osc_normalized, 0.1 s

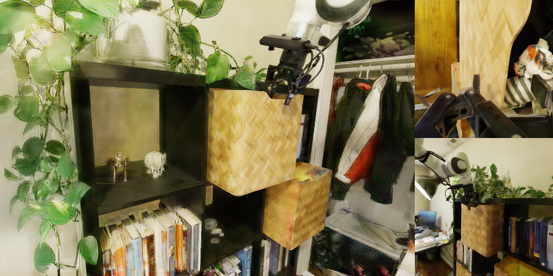R 476 95 655, 29 -1 -96, 96 0 29, 63. Camera 78 695 646, 77 -61 -18, -61 -79 3

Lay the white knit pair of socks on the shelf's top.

[0.000, 0.000, 0.000, 0.000, 0.000, 0.000, -0.41]
